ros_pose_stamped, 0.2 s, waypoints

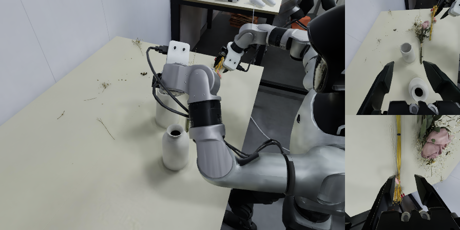R 306 -377 83, 45 1 -90, 89 13 44, 38. L 370 -27 234, 39 -67 -63, -92 -34 -20, 60. Camera 172 432 606, 28 -66 -70, -92 -38 0
right_pose: {position: {x: 0.3059, y: -0.3774, z: 0.0827}, orientation: {x: 0.641, y: 0.733, z: 0.153, w: 0.170}}
right_gripper: {position: 0.0382}
left_pose: {position: {x: 0.3697, y: -0.0274, z: 0.2339}, orientation: {x: 0.717, y: -0.551, z: 0.396, w: 0.161}}
left_gripper: {position: 0.0598}

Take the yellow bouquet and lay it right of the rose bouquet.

right_pose: {position: {x: 0.3020, y: -0.3836, z: 0.0838}, orientation: {x: 0.648, y: 0.727, z: 0.149, w: 0.172}}
right_gripper: {position: 0.0404}
left_pose: {position: {x: 0.3697, y: -0.0283, z: 0.2346}, orientation: {x: 0.716, y: -0.551, z: 0.397, w: 0.161}}
left_gripper: {position: 0.0602}
